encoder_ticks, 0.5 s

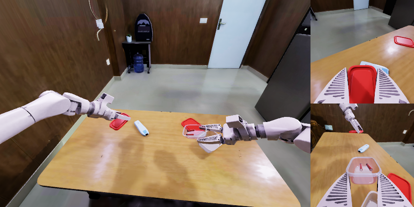R joints -11 -85 -72 -95 51 17 41, 502 -213 147, 37 77 -52, 92 -36 13, 78. L joints 12 65 45 -93 -58 39 -22, 653 239 141, 55 -46 -69, -61 -79 5, 85. Base. Camera 43 24 680, 81 2 -58, 2 -100 -1
1921,1085,1227,970,2624,2241,2519,78,2189,2787,2560,986,1392,2493,1800,85,0,0,2048

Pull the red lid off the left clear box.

1531,1044,1714,1014,2496,2250,2495,38,2175,2653,2497,1137,1284,2593,2120,45,0,0,2048
